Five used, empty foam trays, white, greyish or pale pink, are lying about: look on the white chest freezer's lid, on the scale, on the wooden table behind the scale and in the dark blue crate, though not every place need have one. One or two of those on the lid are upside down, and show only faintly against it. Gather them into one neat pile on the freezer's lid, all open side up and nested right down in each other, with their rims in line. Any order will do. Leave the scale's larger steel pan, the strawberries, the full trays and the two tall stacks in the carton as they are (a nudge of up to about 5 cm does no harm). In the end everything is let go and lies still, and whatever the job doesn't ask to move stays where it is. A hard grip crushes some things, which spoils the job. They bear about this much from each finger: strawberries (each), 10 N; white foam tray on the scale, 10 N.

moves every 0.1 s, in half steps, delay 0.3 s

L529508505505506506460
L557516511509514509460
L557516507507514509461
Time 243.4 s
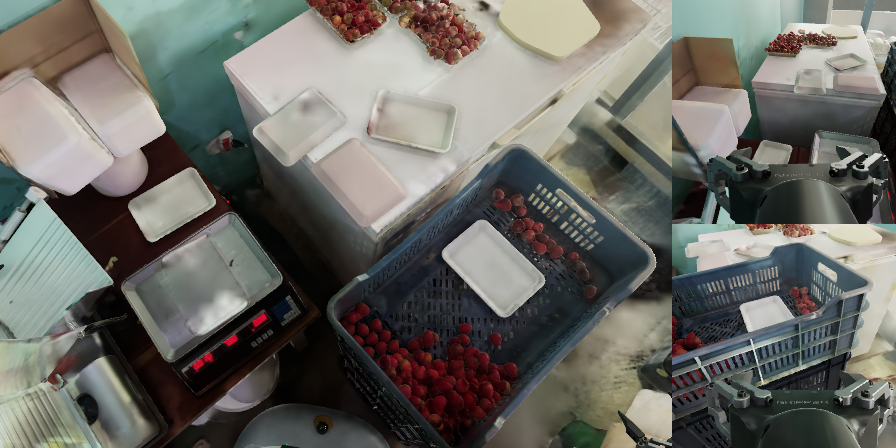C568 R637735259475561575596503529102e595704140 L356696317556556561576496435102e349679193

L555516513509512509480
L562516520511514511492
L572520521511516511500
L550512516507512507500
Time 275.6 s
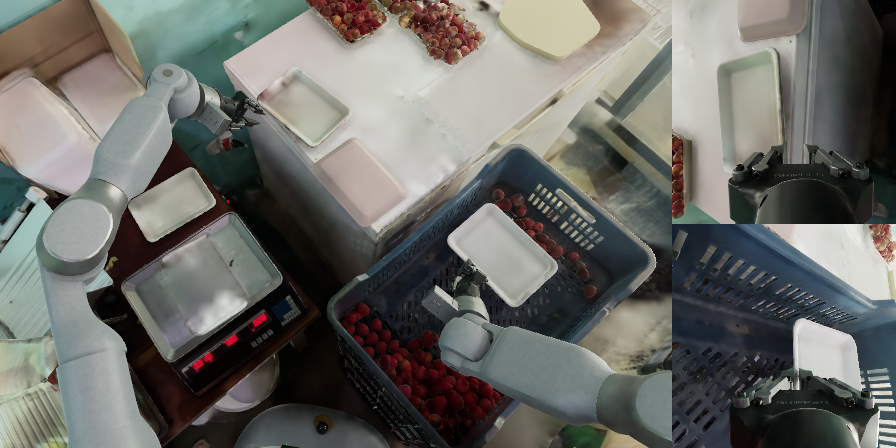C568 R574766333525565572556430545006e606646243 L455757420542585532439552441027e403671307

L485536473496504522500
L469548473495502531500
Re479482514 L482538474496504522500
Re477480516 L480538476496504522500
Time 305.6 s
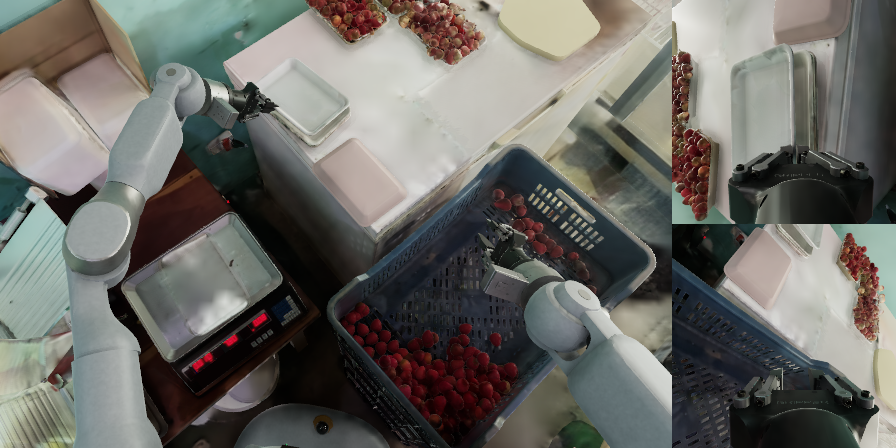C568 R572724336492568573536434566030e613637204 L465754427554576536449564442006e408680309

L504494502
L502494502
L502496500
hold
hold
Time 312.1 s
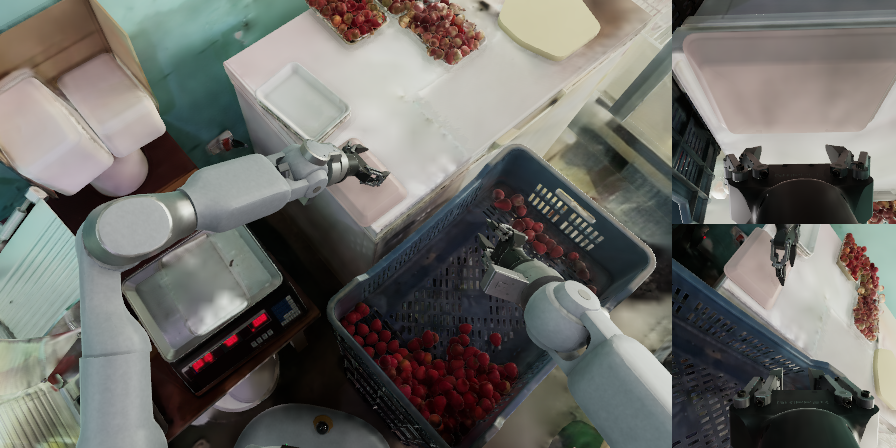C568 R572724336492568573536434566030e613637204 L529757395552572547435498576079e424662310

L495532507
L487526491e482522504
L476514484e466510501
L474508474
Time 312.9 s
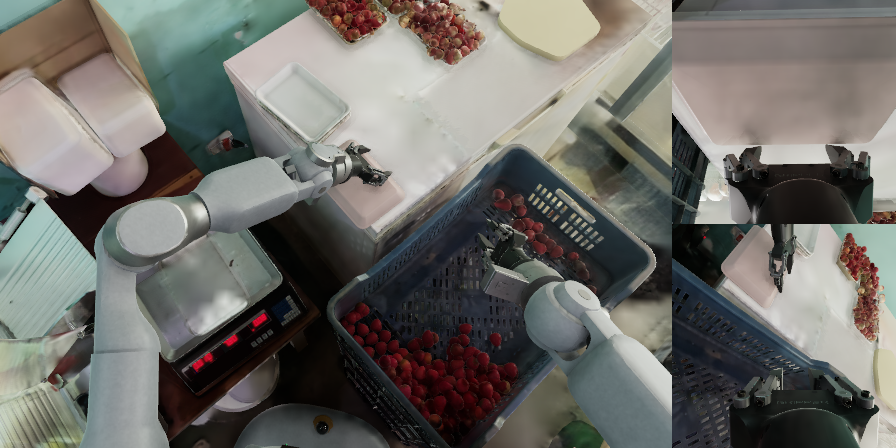C568 R572724336492568573536434566030e613637204 L530764397552571547434498575079e425669311

L493460491
L485456489
L476468478512506505474
L471480469527512508474
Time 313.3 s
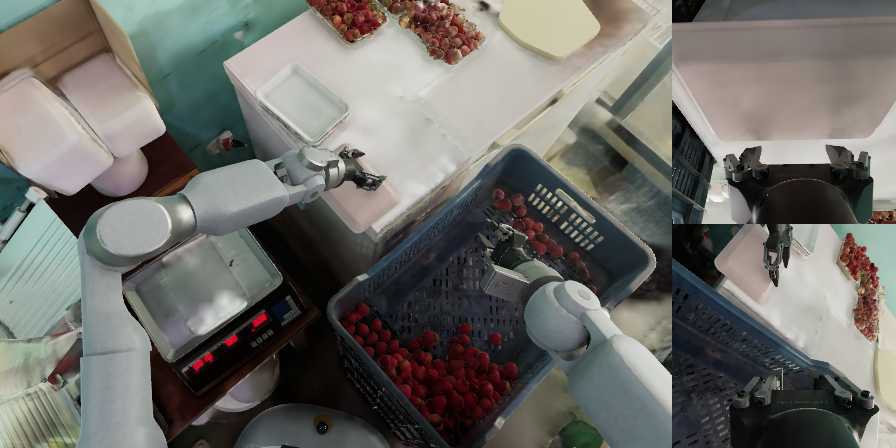C568 R572724336492568573536434566030e613637204 L527761393552572547434498575079e420665310

L468490459531516509481
L470494457531518509495
L472488460531518509500
L470490463531518511500
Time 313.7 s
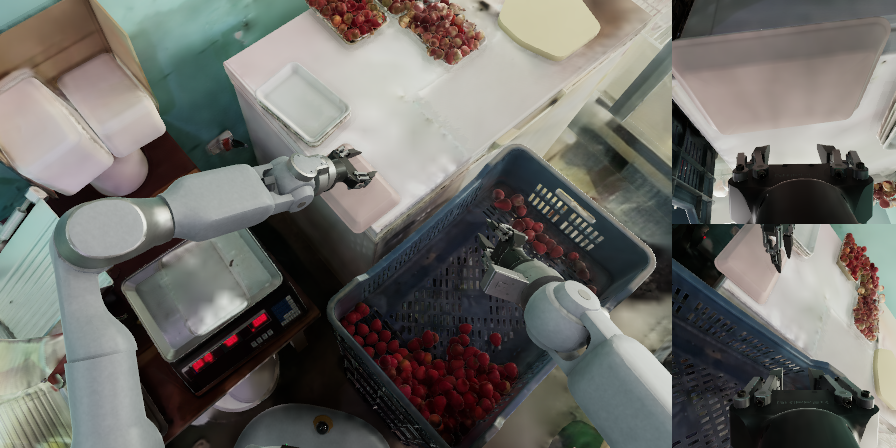C568 R572724336492568573536434566030e613637204 L521754390552567554439485577057e413659307

L471490465531518511500
L471492465529518509500
L471492467529518509500
L471492469531516511500
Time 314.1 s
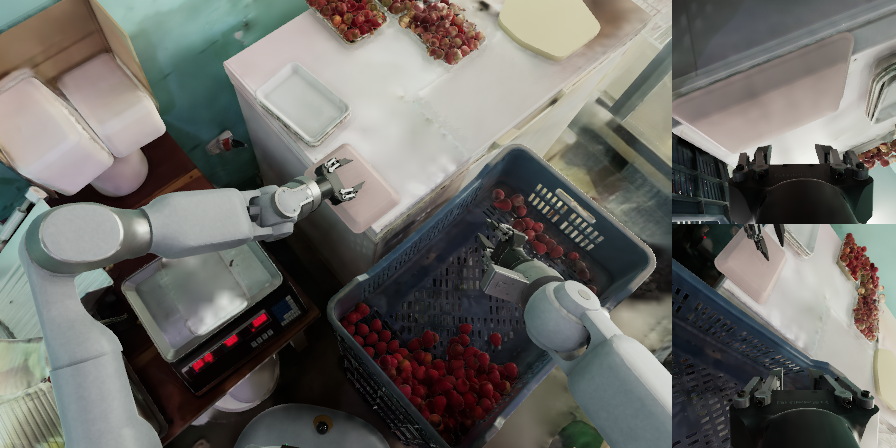C568 R572724336492568573536434566030e613637204 L515752383555556562451462578054e407655305

L471494471531516511500
L471496469529518511500e479498492
L470498475529518511500e479500492
L470500477531516509500
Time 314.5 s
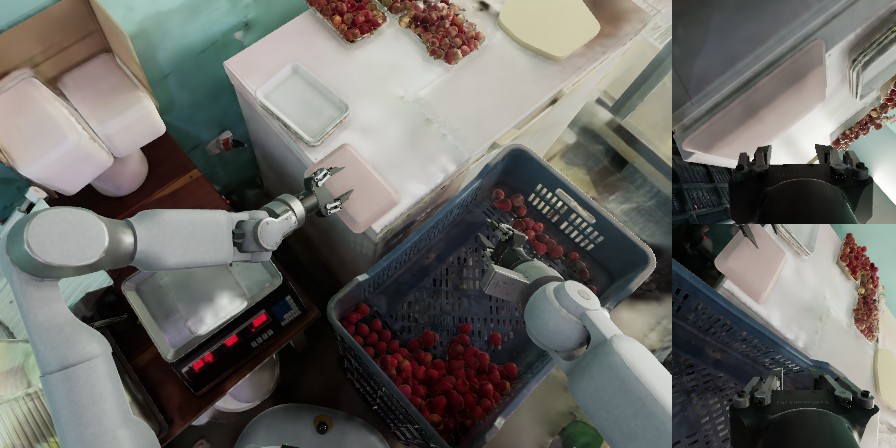C568 R572724336492568573536434566030e613637204 L510749377559546566465441572054e403653302

L470508479531518511500
L470516481529518511500
L471522487529516511500
L473526490529516511500
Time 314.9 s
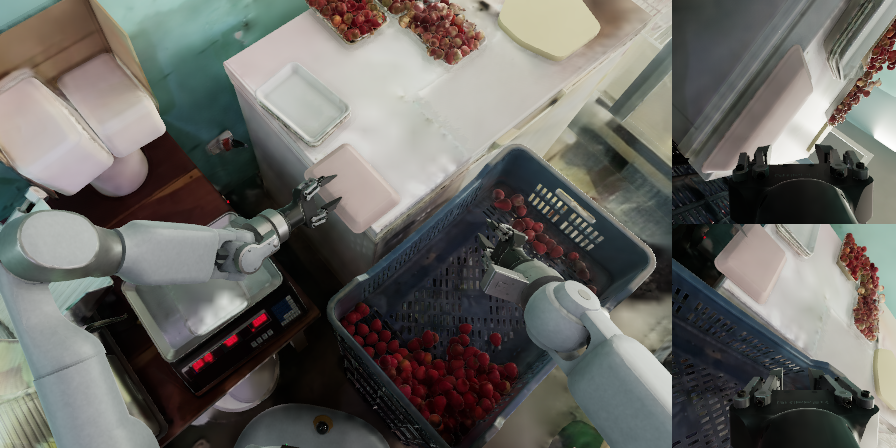C568 R572724336492568573536434566030e613637204 L504749371565535567479423560054e400653301

L475528492529518511500
L478528496531518511500
L484520501519508508500
L488518503515508507500
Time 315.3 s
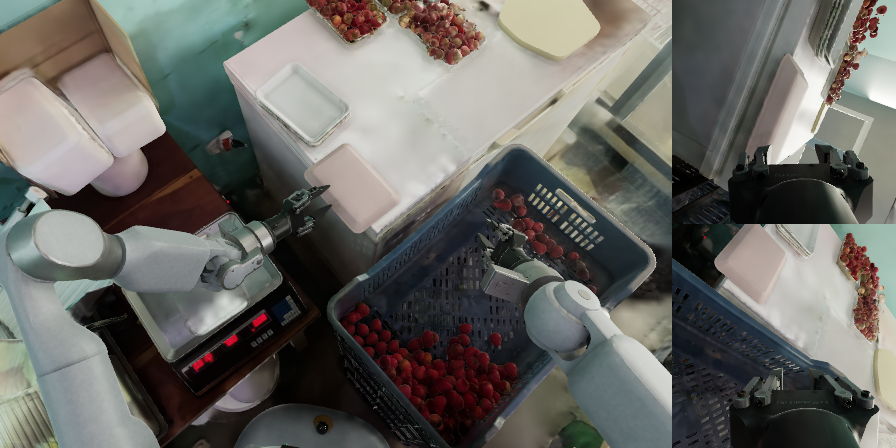C568 R572724336492568573536434566030e613637204 L500753366572526564493410544054e400656303

L494512501519512506500
L486522503519510508500e542508516
L492512503512506505500e547498514
L498510502508506503500
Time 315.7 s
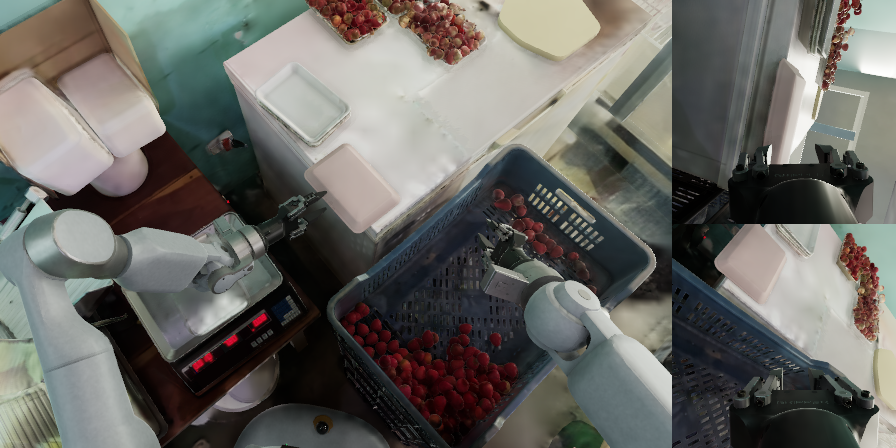C568 R572724336492568573536434566030e613637204 L497757365577520561502405530054e403659304

L496512504511506505500
L498512504512506505500e543508512
L501510506512506505500e553506513
L500514502512508505500
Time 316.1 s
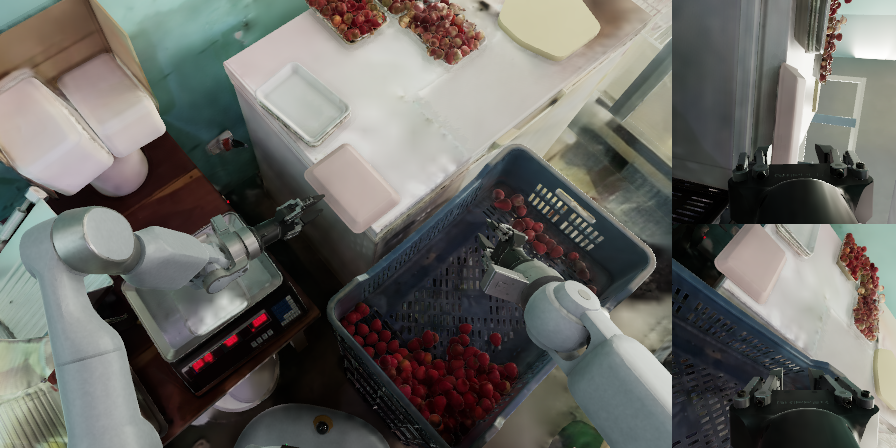C568 R572724336492568573536434566030e613637204 L496760365579518558507402521054e409661307

L496510504508504503500
L498506504e524502504
L502498502e524498504
hold
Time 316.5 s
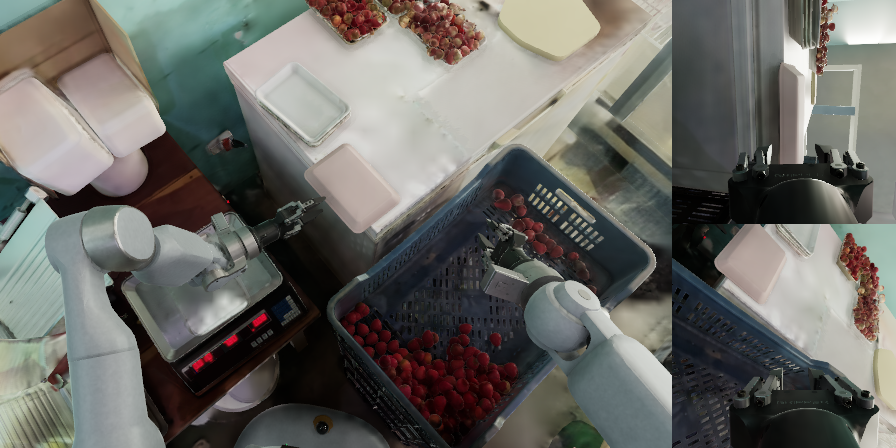C568 R572724336492568573536434566030e613637204 L496762365581516556510401513054e416662309

L498496504
L500496504
hold
hold
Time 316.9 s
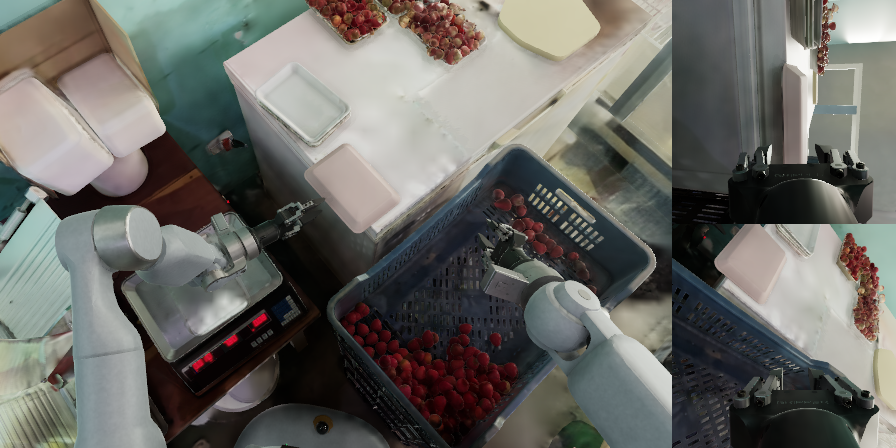C568 R572724336492568573536434566030e613637204 L496763365581516556511401512054e419663309

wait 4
L524502516
L547506532502500500500
L551506529
L536508525e535514505
L517488512500500500480e522490500
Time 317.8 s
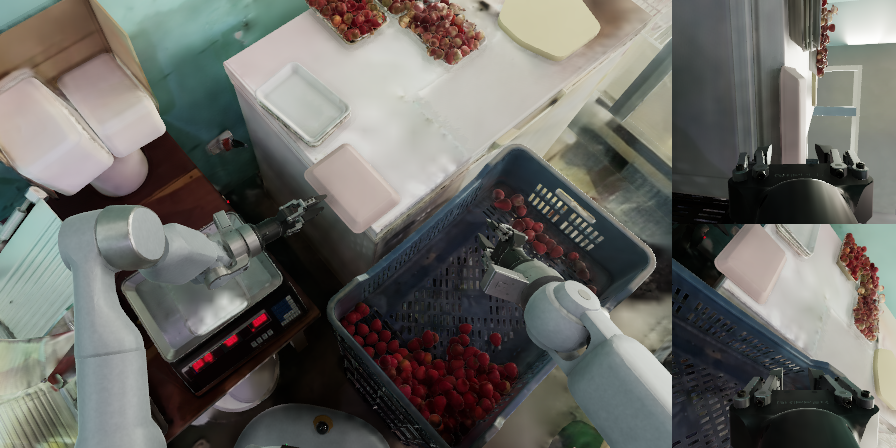C568 R572724336492568573536434566030e613637204 L499763368581515556511401511054e420663309

L506470501500502500480
L500450504500500500482
L507440505500500502492
L519432512500500500491
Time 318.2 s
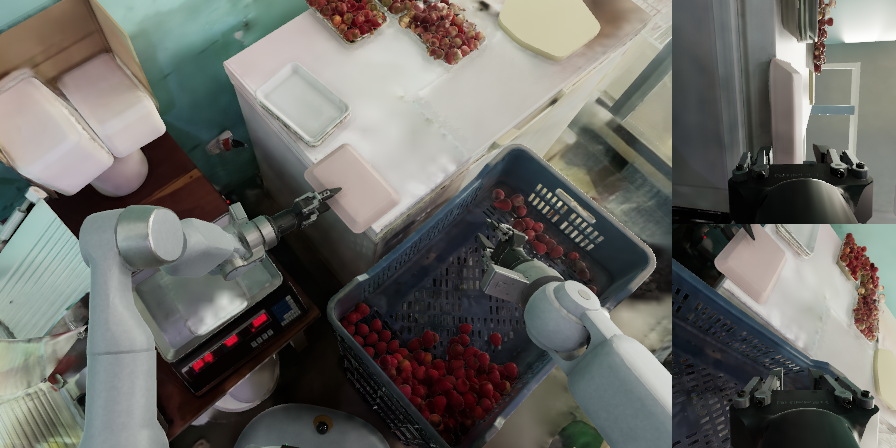C568 R572724336492568573536434566030e613637204 L505761371582514556510401510044e426663310

L526432518498500500493
L536436525500500500488
L543440532500500500491
L545454534500502500490e495486494
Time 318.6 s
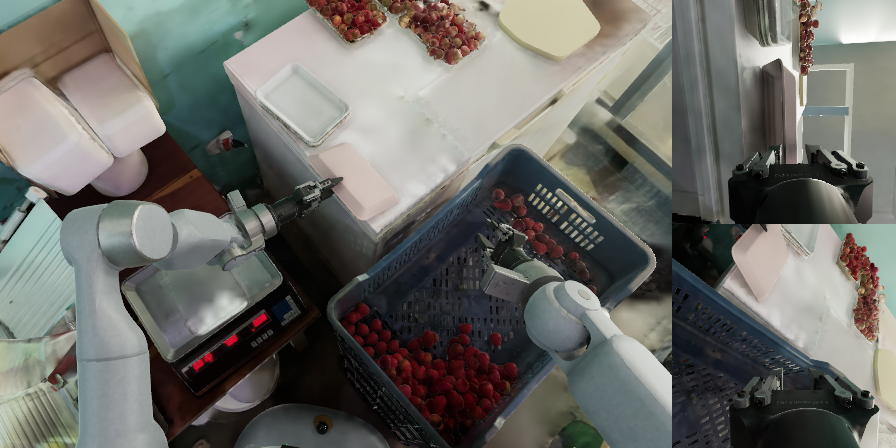C568 R572724336492568573536434566030e613637204 L507749374581515556511401511028e425654307

L545458536502502500494e492496497
L533474531502500500495
L528486526
L515498513500500500491
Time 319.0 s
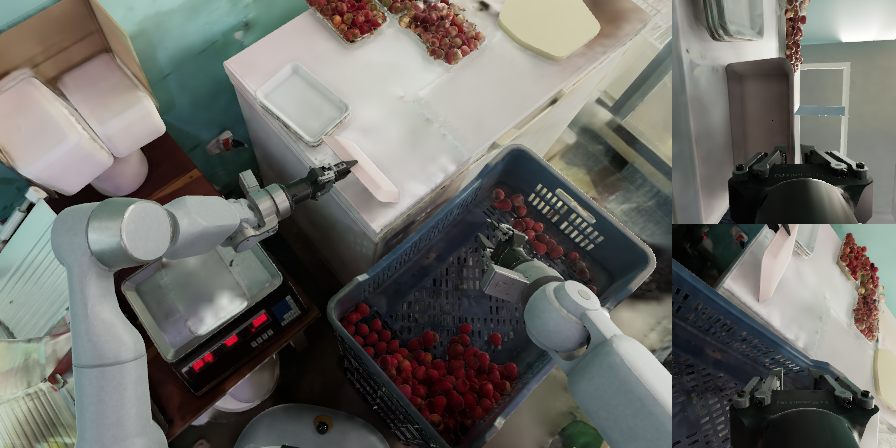C568 R572724336492568573536434566030e613637204 L516739380582515556511401511016e426647305

L506502503500500500492e490508503
L500504500498500500495e488506501
hold
hold
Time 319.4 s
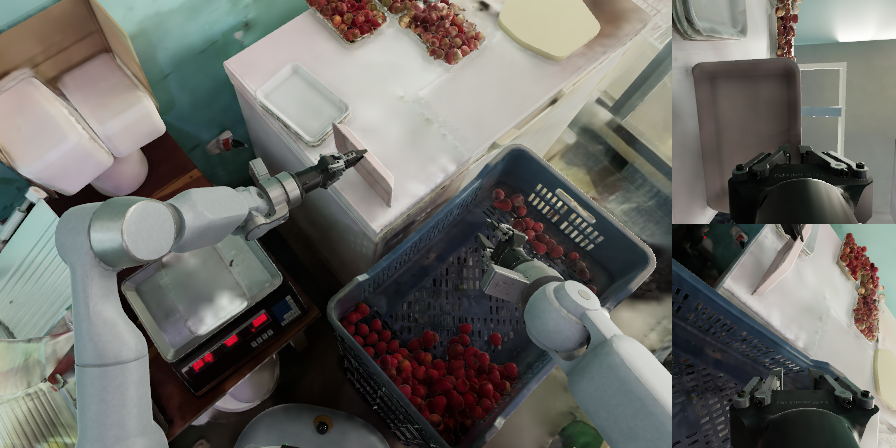C568 R572724336492568573536434566030e613637204 L520735384582514556511401510007e427648305

hold
hold
L496480498
L494458499498498502500
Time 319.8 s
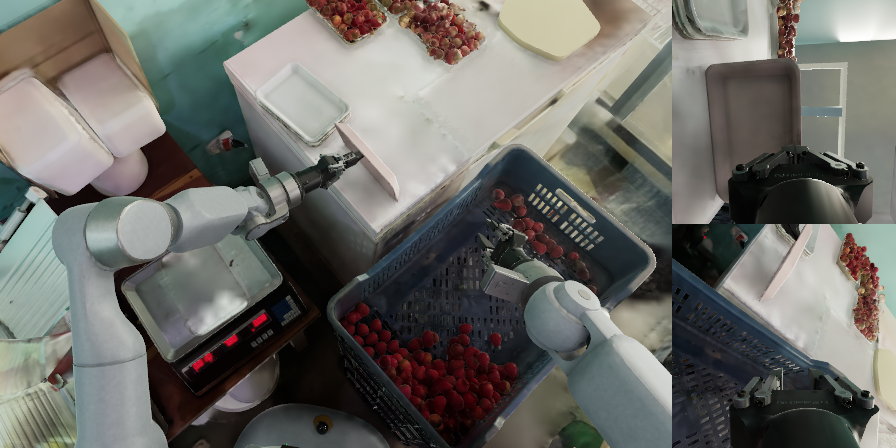C568 R572724336492568573536434566030e613637204 L520736384582515556511401510003e426648305

L470458501491490511500
L450476499484484520500e462430459
L437486496482482522500e460432455
L441488493482482520500
L467492493489490511500
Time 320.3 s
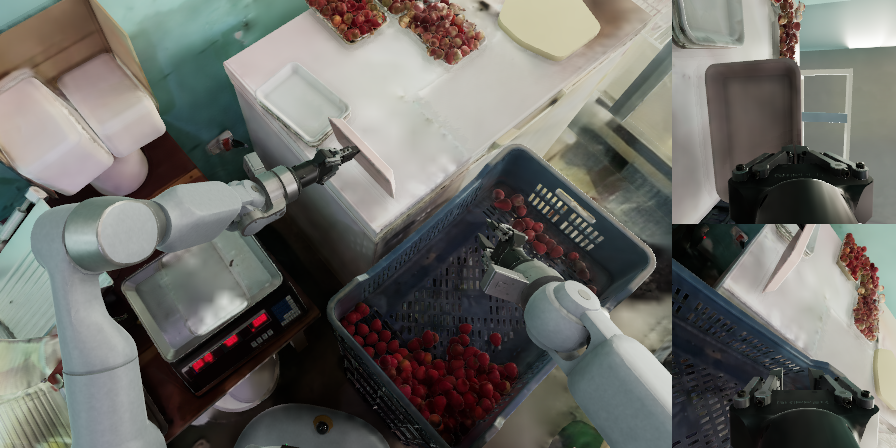C568 R572724336492568573536434566030e613637204 L516730385578522559516403516003e423640301

L469494495491492511500
L459500496487490515500
L462488501489488513500
L480494500495494507500
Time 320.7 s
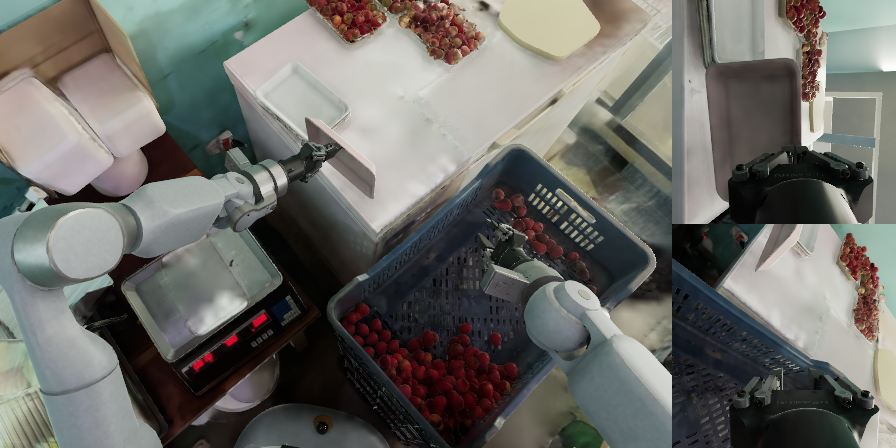C568 R572724336492568573536434566030e613637204 L507728385568537563525407529003e418629294

L484498497497496506500e487490489
L478500498495494509500e485490487
L482492500495494507500
L488492499494496505500
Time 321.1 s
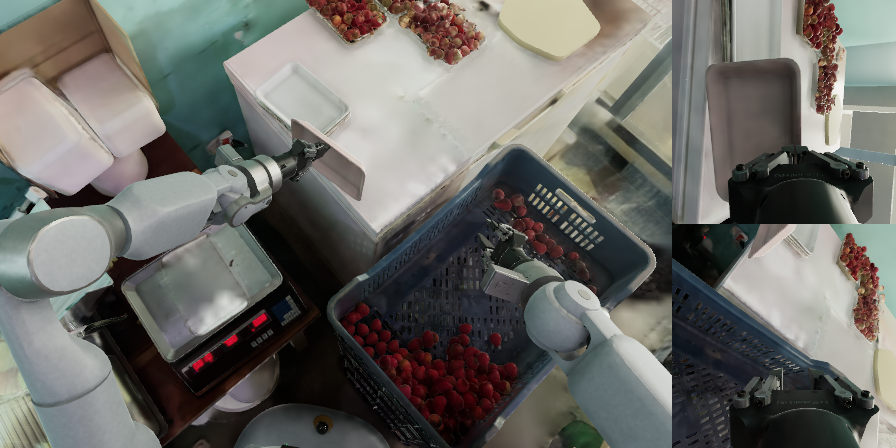C568 R572724336492568573536434566030e613637204 L501728385561547564529412536003e417624290

L488496499496496504500
L488496499496496504500
L486498499496496504500
L486496501498496504500
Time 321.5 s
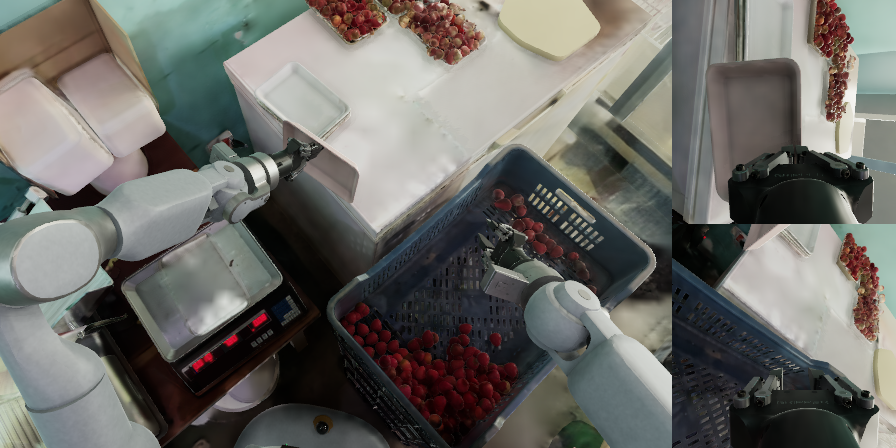C568 R572724336492568573536434566030e613637204 L497727385556552564532414541003e416622287

L490498501
L496498498476474474500
L498500498451448446500
L502500498444440437500
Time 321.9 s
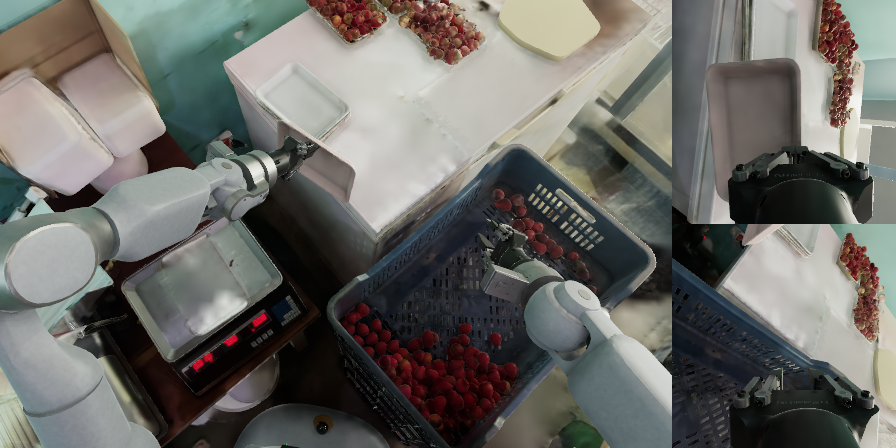C568 R572724336492568573536434566030e613637204 L495727385554554565533416544003e414621286

L504502496446440435500e425550513
L504500496446440435500e427556513
L504502496444440435500
L506498497446440435500
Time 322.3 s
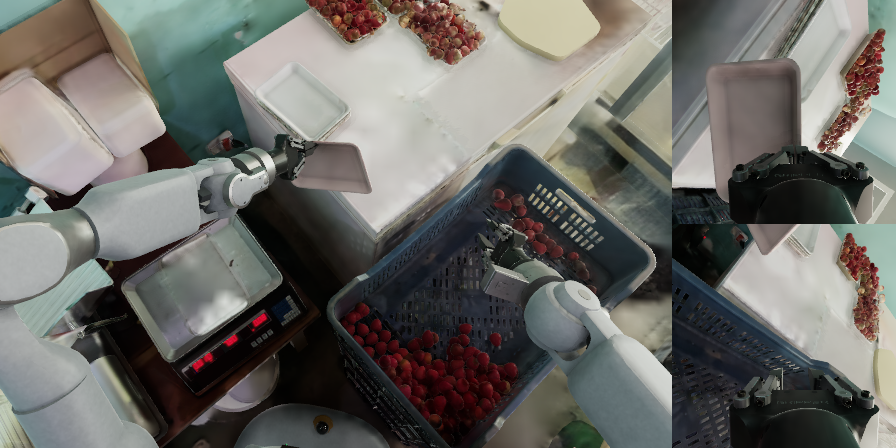C568 R572724336492568573536434566030e613637204 L494726386550556565481433572003e405626287

L504500498446440437500
L504502496446440437500
L504500498446440437500
L502500498446440435500
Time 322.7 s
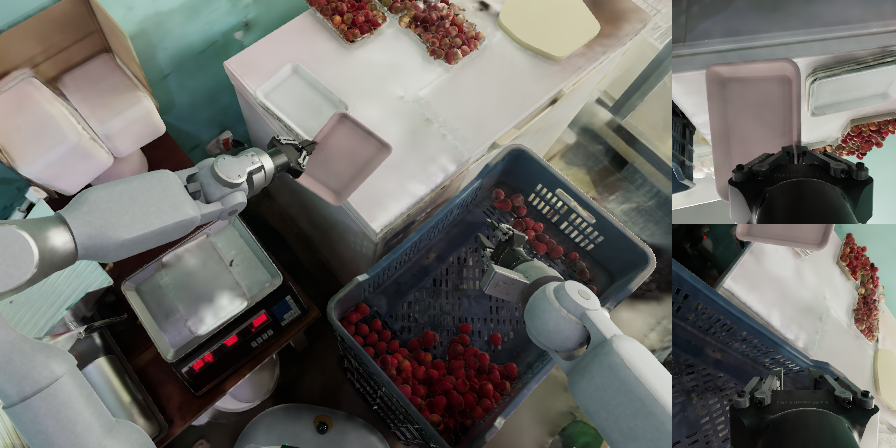C568 R572724336492568573536434566030e613637204 L492726388549559564427487567003e392637290

L502498500446438435500
L500498502471464465500
L502496502493492493500e492518503
Le494512501
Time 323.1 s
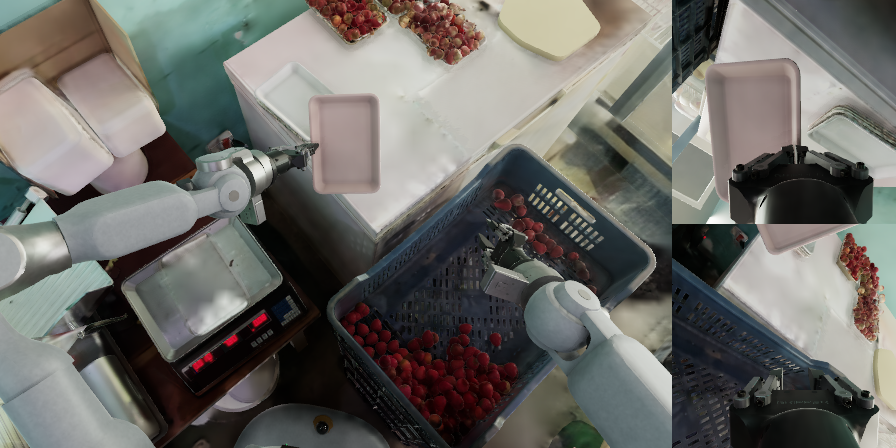C568 R572724336492568573536434566030e613637204 L491727387549562561414547521003e385647291

hold
hold
hold
L486514523490490499500
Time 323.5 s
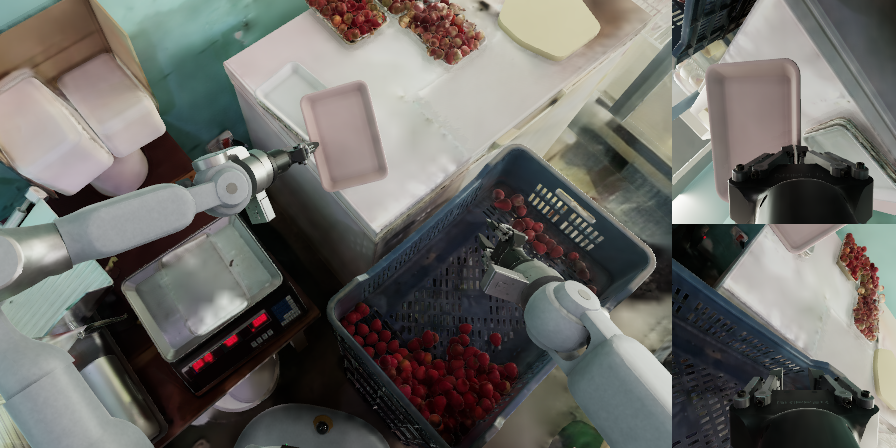C568 R572724336492568573536434566030e613637204 L491727387549562561418556509003e383651292

L470526547478480498500
L478516540486484499500
L474512543486484499500
L470524547478478498500
L474514545484482497500
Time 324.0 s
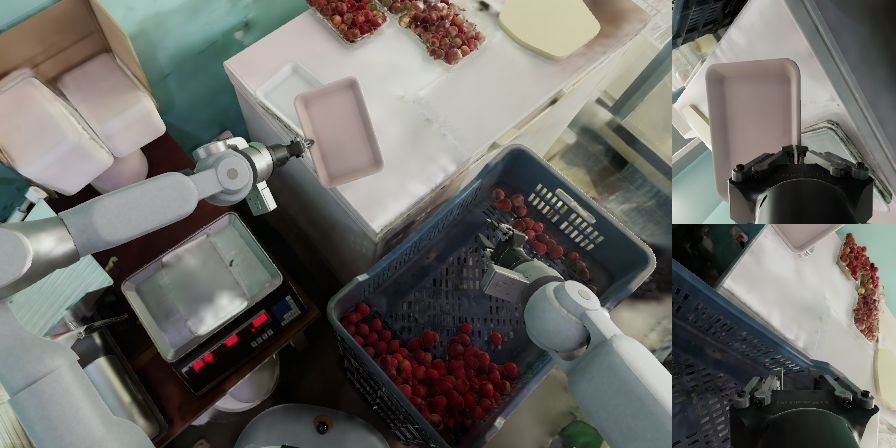C568 R572724336492568573536434566030e613637204 L488731392544567559418557497003e386652294

L476514546484484497500
L471524551478478498500
L474518545484482499500
L476516546484484499500
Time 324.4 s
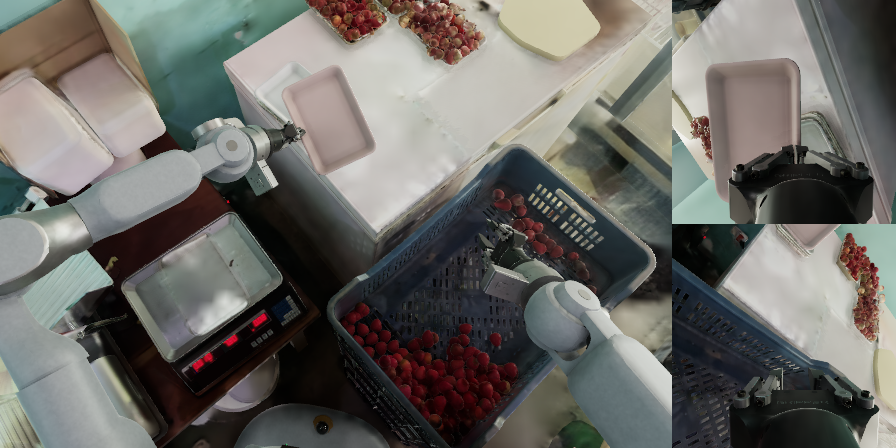C568 R572724336492568573536434566030e613637204 L483735399538574555420556480003e390653297

L473528553478480498500
L476520546486482497500
L474516549486482499500
L480520544482482498500
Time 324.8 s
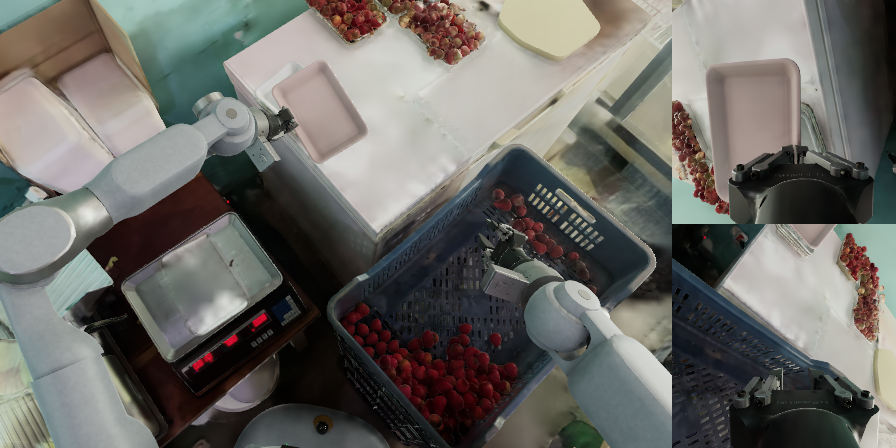C568 R572724336492568573536434566030e613637204 L478740407532582547423552462003e398655301

L480518548484482497500
L479510534492488499500
L486508525494492499500
L490512519490492499500
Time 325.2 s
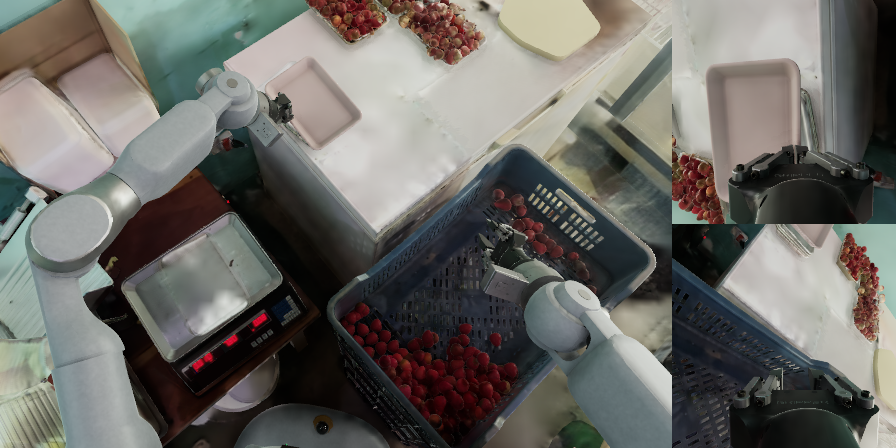C568 R572724336492568573536434566030e613637204 L474745415528587540429547447003e407660306

L490514521490490499500
L492508521494492499500
L492508517496494498500
L493508513496494498500
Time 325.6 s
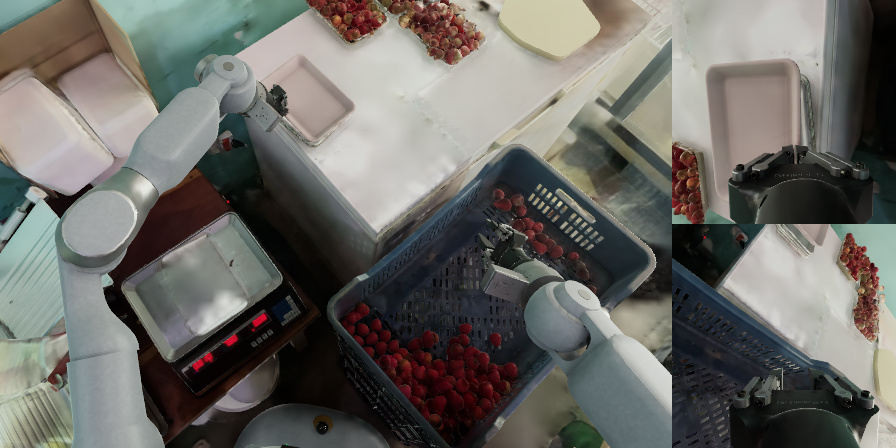C568 R572724336492568573536434566030e613637204 L471748420526590536433543440003e414664309

L495508511496496500500
L497506508496496500500
L497506508496496498500
L497506508496496498500
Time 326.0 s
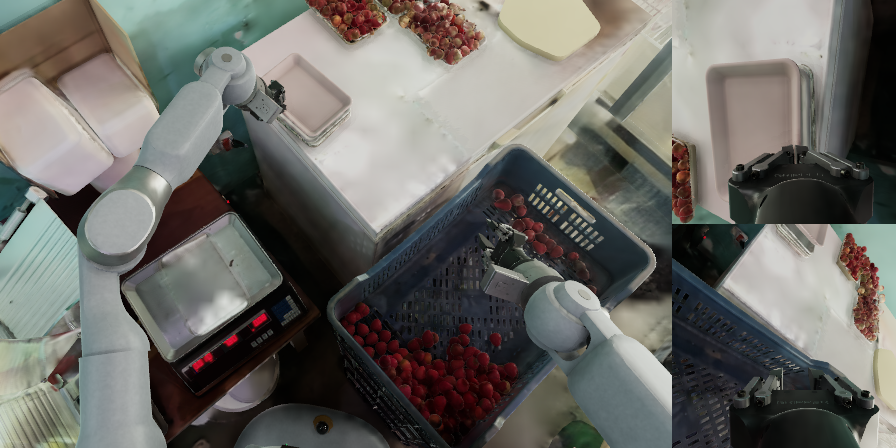C568 R572724336492568573536434566030e613637204 L470750423524591534436541436003e420668310

L497504506
hold
hold
L504502498
